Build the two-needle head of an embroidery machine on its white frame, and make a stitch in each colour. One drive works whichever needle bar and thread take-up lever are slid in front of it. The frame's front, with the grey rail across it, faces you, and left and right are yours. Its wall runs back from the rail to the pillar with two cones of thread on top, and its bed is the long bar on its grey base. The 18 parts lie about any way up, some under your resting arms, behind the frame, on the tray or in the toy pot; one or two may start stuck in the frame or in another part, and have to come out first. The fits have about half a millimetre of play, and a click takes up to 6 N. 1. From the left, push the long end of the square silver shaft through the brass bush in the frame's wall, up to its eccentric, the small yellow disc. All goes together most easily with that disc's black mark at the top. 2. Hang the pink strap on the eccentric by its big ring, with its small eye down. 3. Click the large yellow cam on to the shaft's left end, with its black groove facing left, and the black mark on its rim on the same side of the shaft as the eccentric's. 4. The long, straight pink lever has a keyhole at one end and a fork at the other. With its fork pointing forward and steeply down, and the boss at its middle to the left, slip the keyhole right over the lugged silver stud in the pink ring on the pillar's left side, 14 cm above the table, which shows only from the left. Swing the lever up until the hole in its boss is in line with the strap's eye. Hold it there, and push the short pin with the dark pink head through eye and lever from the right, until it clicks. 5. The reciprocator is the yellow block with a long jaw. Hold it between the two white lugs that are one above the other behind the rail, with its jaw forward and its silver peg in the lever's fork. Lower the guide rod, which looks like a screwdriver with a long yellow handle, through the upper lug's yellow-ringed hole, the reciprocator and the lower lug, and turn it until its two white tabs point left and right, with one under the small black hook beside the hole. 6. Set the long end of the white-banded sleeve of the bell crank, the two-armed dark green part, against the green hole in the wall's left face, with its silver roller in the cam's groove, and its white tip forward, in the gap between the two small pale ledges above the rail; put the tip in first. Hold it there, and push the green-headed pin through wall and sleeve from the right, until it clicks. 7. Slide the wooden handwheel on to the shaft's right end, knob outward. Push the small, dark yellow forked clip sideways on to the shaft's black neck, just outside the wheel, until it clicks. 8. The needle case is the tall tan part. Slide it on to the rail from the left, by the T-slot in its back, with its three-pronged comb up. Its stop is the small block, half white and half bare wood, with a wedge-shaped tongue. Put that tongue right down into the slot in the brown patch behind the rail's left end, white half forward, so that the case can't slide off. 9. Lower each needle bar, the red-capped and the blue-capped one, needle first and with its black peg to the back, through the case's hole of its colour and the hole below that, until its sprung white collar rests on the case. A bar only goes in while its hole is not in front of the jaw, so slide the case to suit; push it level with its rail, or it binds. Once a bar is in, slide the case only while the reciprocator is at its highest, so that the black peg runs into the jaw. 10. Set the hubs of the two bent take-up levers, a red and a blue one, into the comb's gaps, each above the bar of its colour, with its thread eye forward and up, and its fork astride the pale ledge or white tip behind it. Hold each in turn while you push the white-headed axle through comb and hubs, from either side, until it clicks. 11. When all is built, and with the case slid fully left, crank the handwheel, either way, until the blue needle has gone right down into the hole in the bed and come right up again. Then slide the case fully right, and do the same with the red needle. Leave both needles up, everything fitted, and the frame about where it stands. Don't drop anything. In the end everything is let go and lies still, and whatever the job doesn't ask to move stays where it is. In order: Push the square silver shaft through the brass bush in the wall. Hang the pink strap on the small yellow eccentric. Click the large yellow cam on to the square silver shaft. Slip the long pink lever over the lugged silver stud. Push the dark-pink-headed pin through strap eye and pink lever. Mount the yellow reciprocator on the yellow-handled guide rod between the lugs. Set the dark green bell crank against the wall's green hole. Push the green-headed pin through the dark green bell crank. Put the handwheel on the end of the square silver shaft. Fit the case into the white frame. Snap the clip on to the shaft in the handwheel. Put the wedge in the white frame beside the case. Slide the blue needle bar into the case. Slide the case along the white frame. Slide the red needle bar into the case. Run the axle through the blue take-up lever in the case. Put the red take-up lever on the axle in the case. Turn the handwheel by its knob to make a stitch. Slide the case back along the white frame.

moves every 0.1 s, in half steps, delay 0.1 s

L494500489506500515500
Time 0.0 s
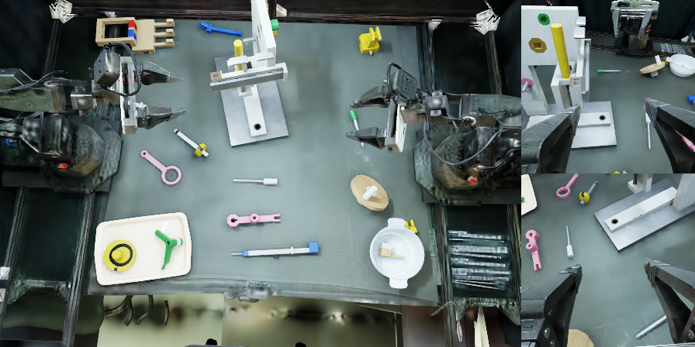C574 R544691332414549515523511597064 L461673339597523513515493401065

L489500479511500530500
L487502466513504538493
L486506469514504540493
L489514479517504541492
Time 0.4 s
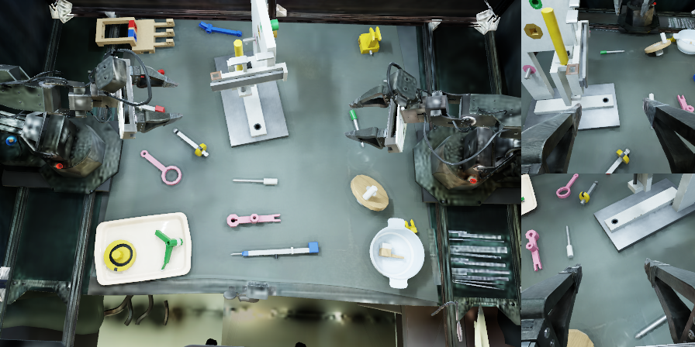C574 R544691332414549515523511597064 L458675336589542516516503401059

L491518482517504541495
L492520484516506539494
L492522484516506539500
L493522483516506539494
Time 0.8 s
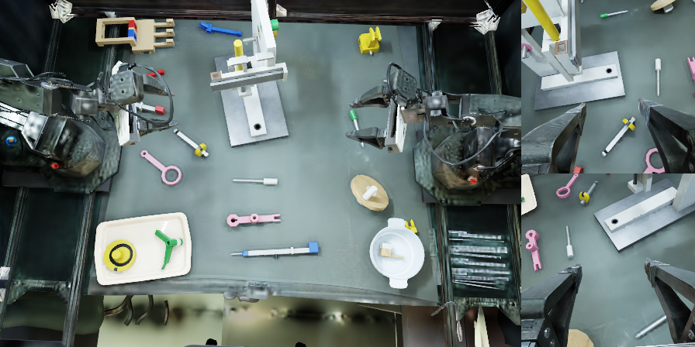C574 R544691332414549515523511597064 L456680335576562520512517402051

L495522482517508541500
L495522482517508541494
L498520483516508539500
L498520483516510539494
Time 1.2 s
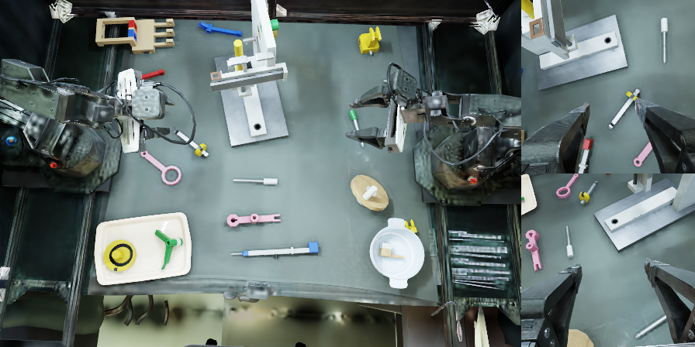C574 R544691332414549515523511597064 L455686332558577525503528404044

L499520485516510539500
L501520484514510540494
L503520485513510538500
L505520484512510539494
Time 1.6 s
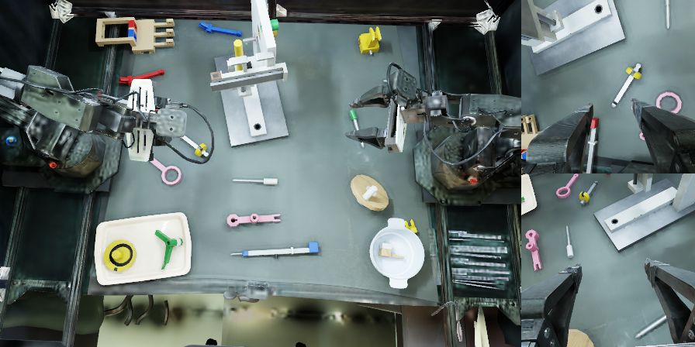C574 R544691332414549515523511597064 L454691331540587529491535407038

L506520486512510539500
L509520484512510539495
L512520485511512537500
L515522485509512538500
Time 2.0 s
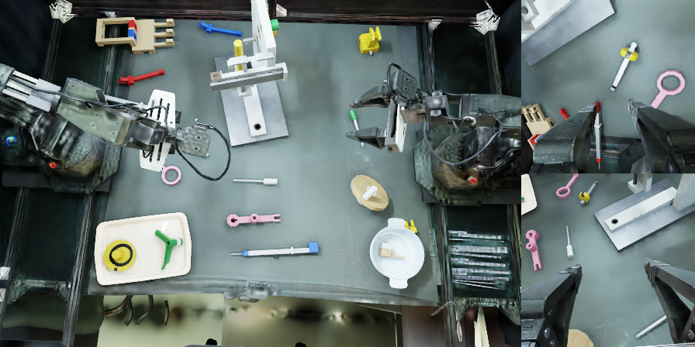C574 R544691332414549515523511597064 L455698329515592535474538411031

L518524486507510539500
L519526488505510540500
L520528491505508540500
L523532492504508538500
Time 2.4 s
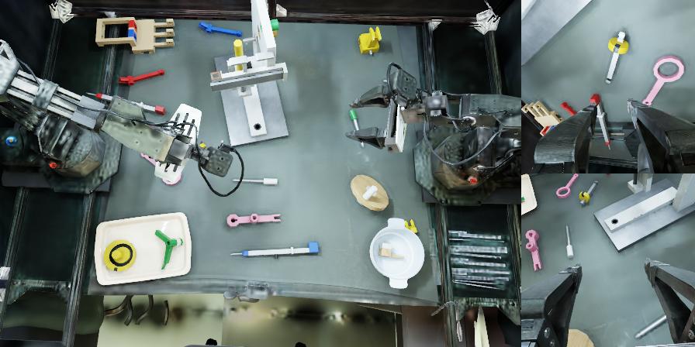C574 R544691332414549515523511597064 L458704326493592539458532415031

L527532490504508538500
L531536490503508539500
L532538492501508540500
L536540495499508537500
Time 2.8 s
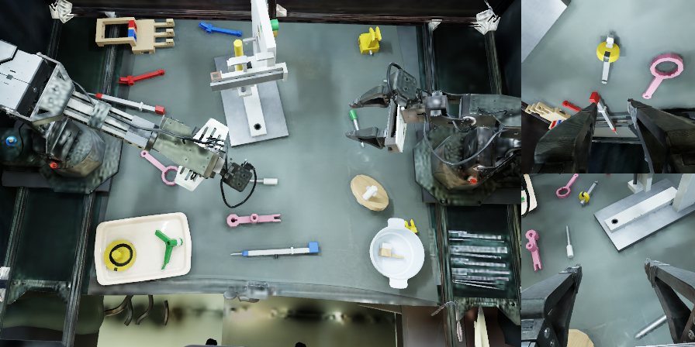C574 R544691332414549515523511597064 L461712325474587542447523418031

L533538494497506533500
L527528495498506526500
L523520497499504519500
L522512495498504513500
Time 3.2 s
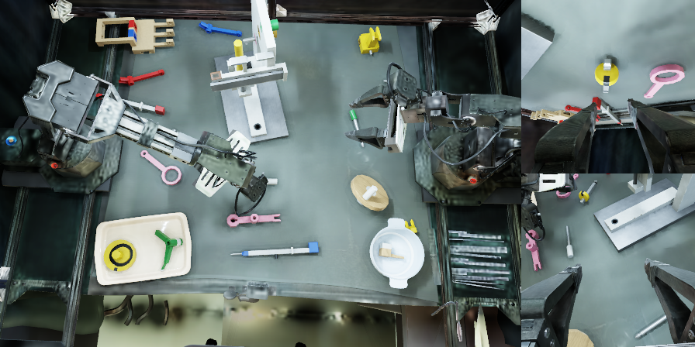C574 R544691332414549515523511597064 L466722324456579543440509421031

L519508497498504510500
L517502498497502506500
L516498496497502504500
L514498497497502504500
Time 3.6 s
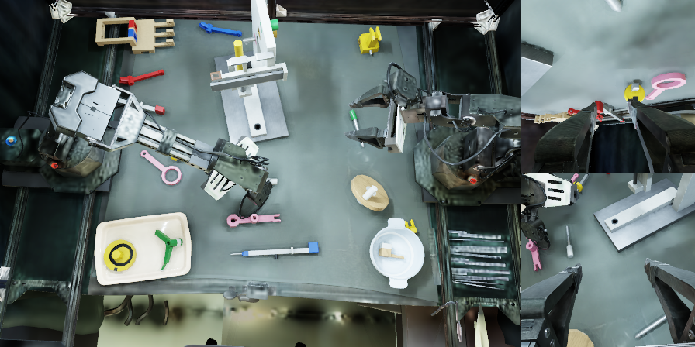C574 R544691332414549515523511597064 L468725324452576543438505422031

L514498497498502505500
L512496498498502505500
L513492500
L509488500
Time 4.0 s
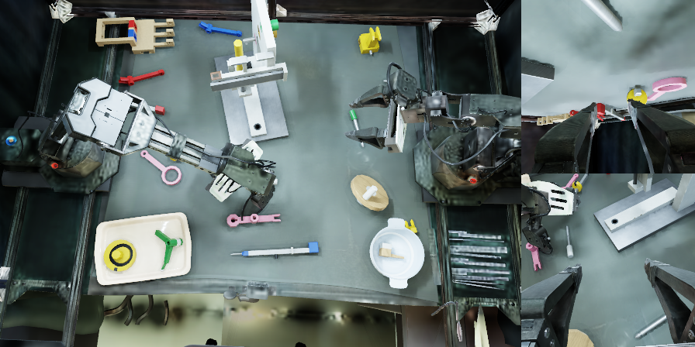C574 R544691332414549515523511597064 L470728323448574543437501422031

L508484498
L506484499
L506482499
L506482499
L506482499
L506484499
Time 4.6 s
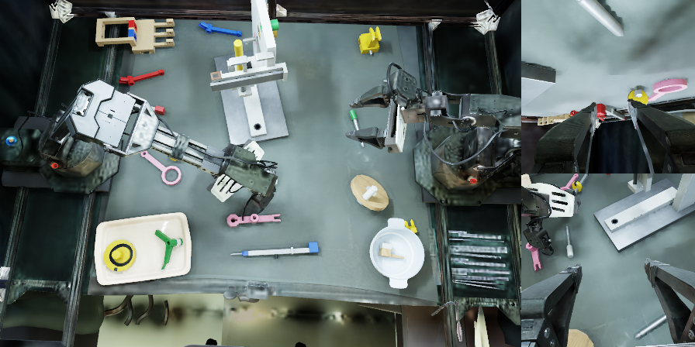C574 R544691332414549515523511597064 L470728323448573543437501422031

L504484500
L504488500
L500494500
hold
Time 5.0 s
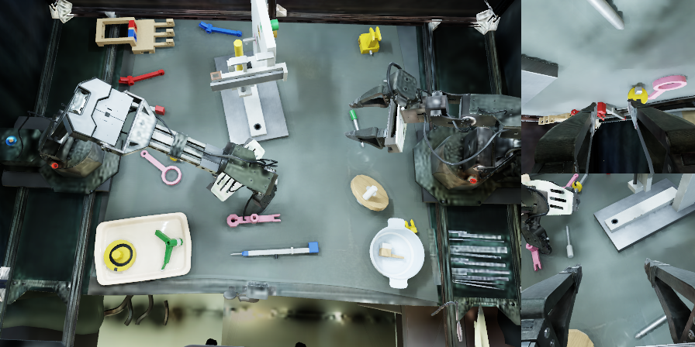C574 R544691332414549515523511597064 L471726323449574543437501422031

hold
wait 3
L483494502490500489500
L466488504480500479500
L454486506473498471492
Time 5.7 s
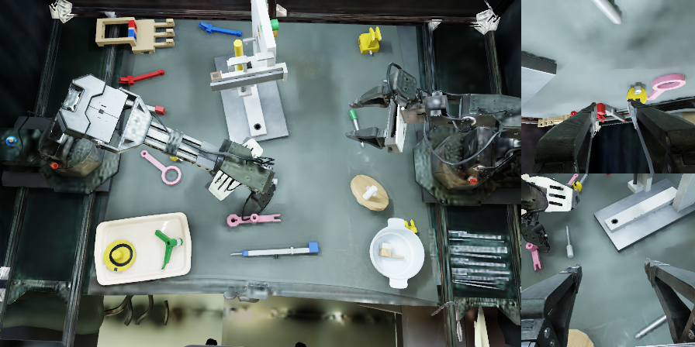C574 R544691332414549515523511597064 L469725323454580539437501423031

L445490507472496469492
L446496504475496470494
L451502501478496475500
L457506500483496482500
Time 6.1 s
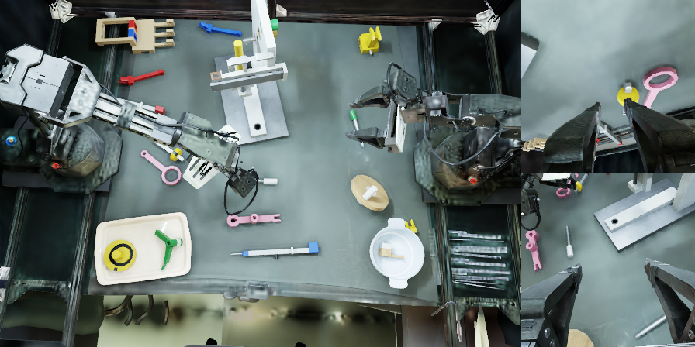C574 R544691332414549515523511597064 L460722324470592524439501421022

L472508499491498491500
L477510499492498493500
L477510499492498493500
L476512501494498492500
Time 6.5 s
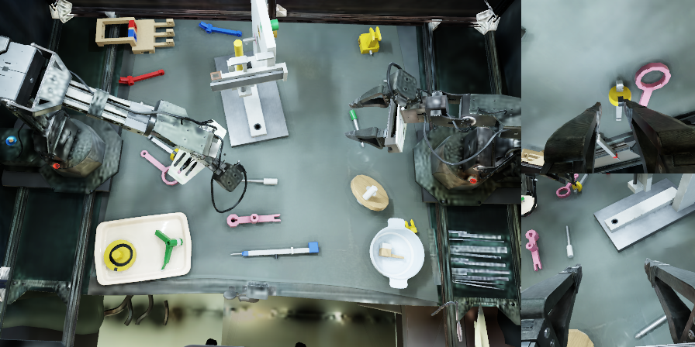C574 R544691332414549515523511597064 L456722324478596518440501420022

L478512501494498494500
L477512499494498494500
L477512499494498494500
L479512500494498494500
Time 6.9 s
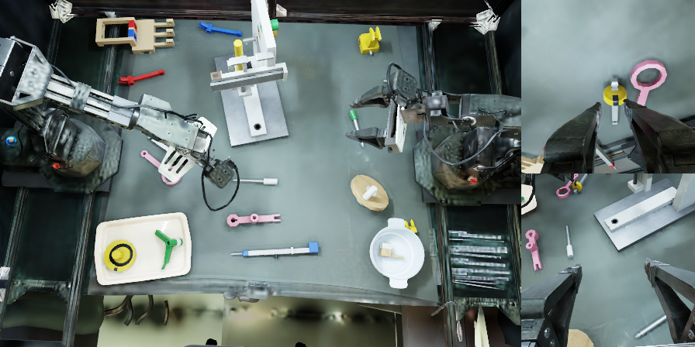C574 R544691332414549515523511597064 L454722324483597515441502420022

L485512501
L491512500
L494512501
L494514501
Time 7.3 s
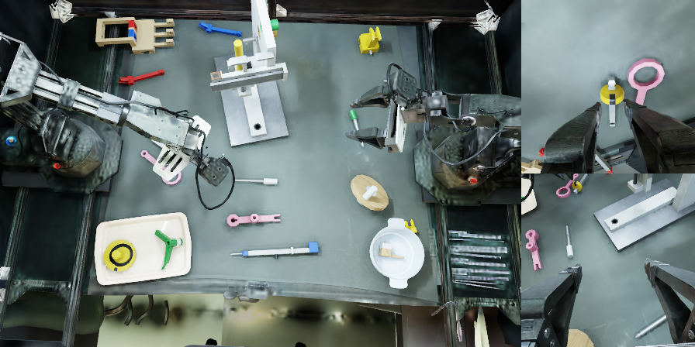C574 R544691332414549515523511597064 L452722324486598513441502419022

L494512501
L493512499
L495512498
L497508499
L498506501
hold
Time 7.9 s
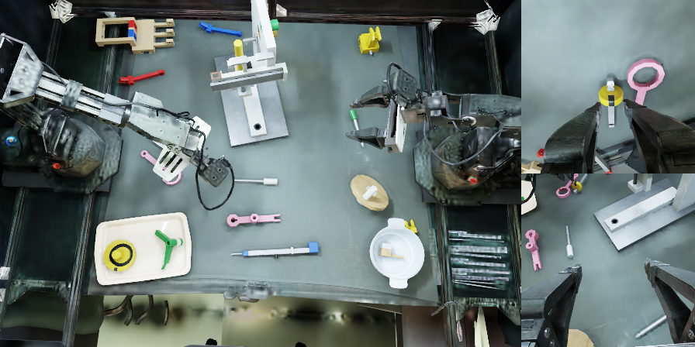C574 R544691332414549515523511597064 L452723324485598513441502419022

hold
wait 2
L496520502
L495538503498500501500
L495534503
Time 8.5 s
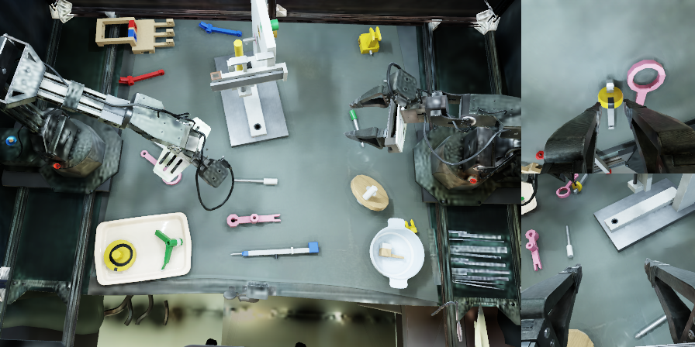C574 R544691332414549515523511597064 L451726324484598513441501419022

L496530505
L497528504
L496526502
L495522503
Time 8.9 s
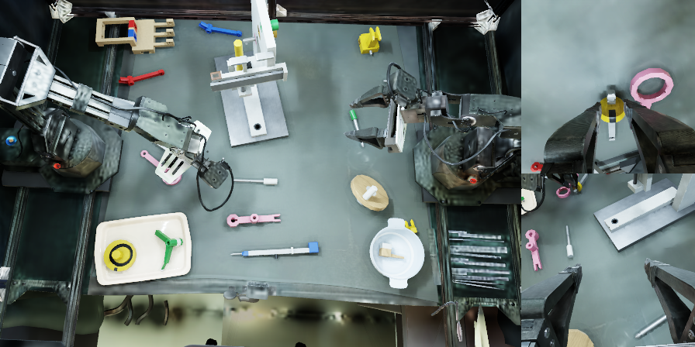C574 R544691332414549515523511597064 L450731325484598512441500419022

L496520502
L497518504
L497516504
L497516504
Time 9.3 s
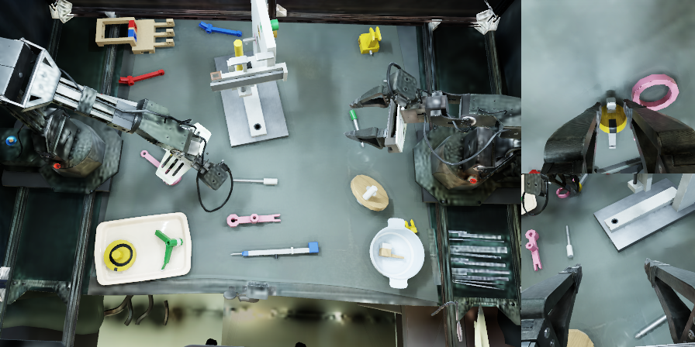C574 R544691332414549515523511597064 L450734325484598512441500419022

L496518505
L497512504
L498506501500498500479
L499502503500498500479
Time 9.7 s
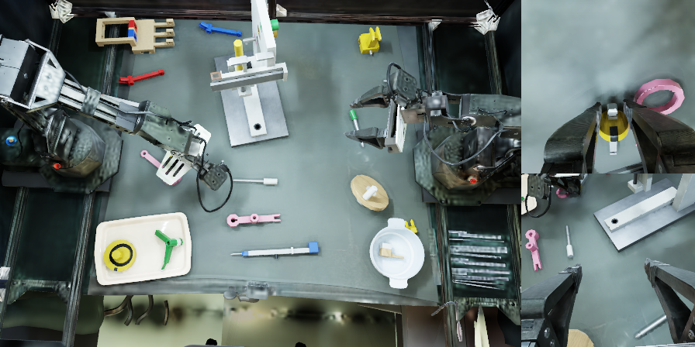C574 R544691332414549515523511597064 L450736325484598512441500419010

L500500500500498500491
L498500501500498500492
L498500501500498500492
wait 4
L501476502
L498454501
L501424506500488496492
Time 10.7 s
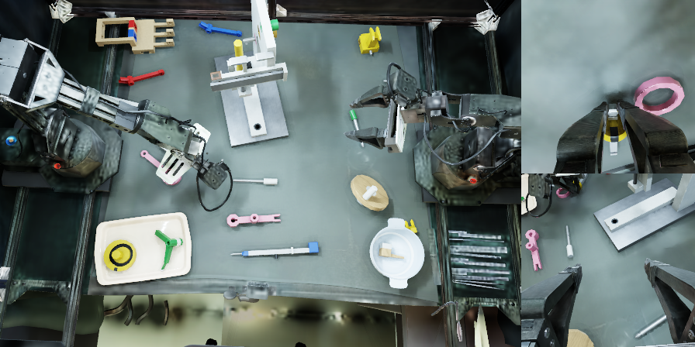C574 R544691332414549515523511597064 L448734326483598512442500418010

L508406507502476490492
L508406511501464488492
L505414513502460490492
L504424516502458490492
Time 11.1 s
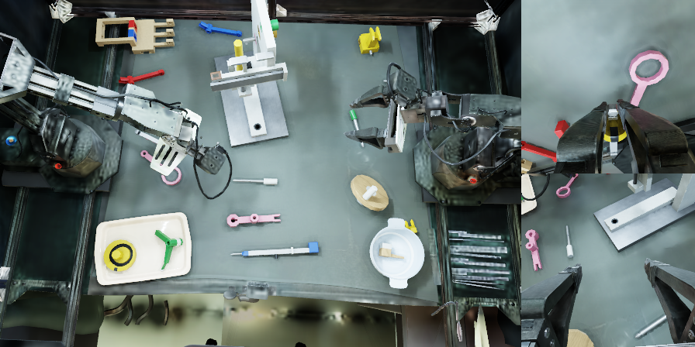C574 R544691332414549515523511597064 L448721327484598510456502410010

L504430516503460489492
L501436515503460489492
L501440515501458488492
L499444514502458490492
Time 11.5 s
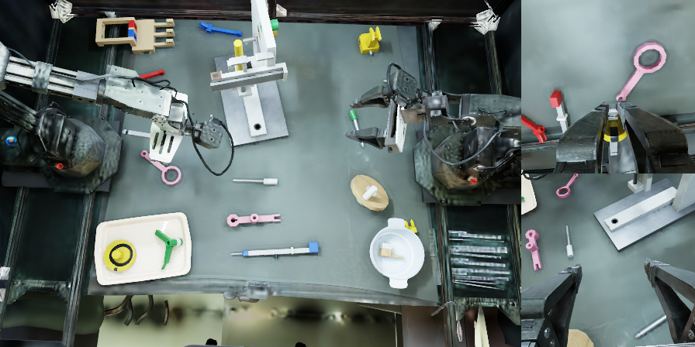C574 R544691332414549515523511597064 L446711331486599508482505402010

L501446515502458490492
L500448513502460490492
L500450513502460490492
L499452514502458490492
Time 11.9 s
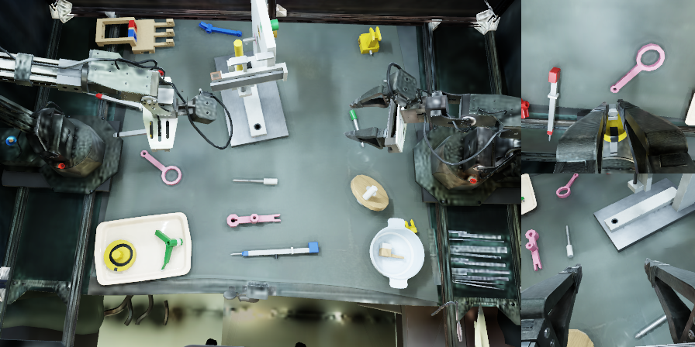C574 R544691332414549515523511597064 L444703333489599505510507401010

L499454514502458490492
L499456514502458490492
L498456513500460491492
L499456512500460491492
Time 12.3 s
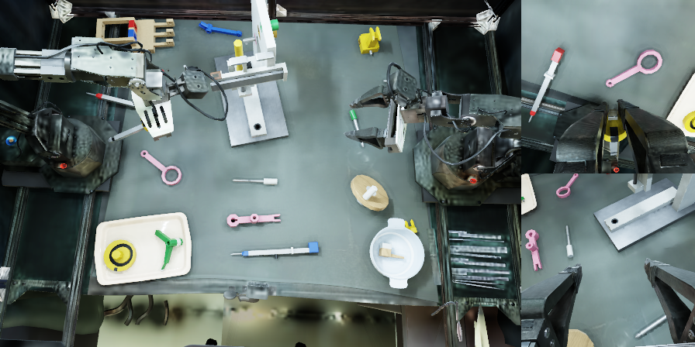C574 R544691332414549515523511597064 L442697336491600503537506407010

L498458513500458491492
L499460512502458490492
L499462514502458492492
L499462512501460493492
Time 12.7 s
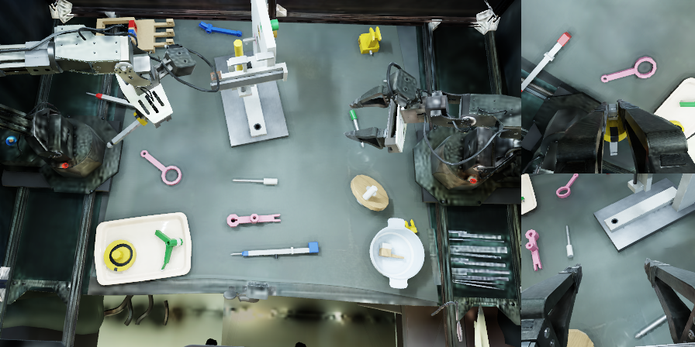C574 R544691332414549515523511597064 L440691338495600502564504423010

L498464513501458493492
L499464512501458493492
L500464513501458493492
L499466514501460493492
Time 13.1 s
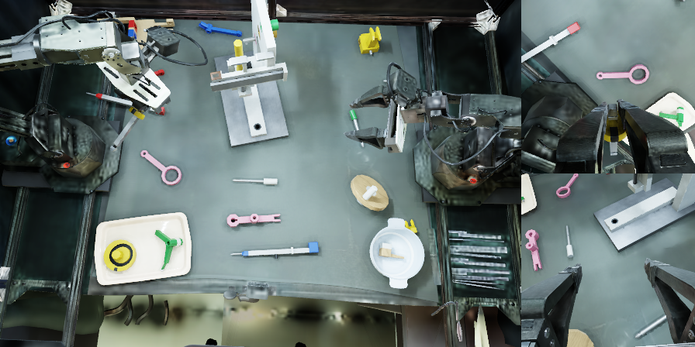C574 R544691332414549515523511597064 L438686340498600500582502443010

L498466513501460493492
L499468512500458491492
L499468512498458492492
L500470513499458494492
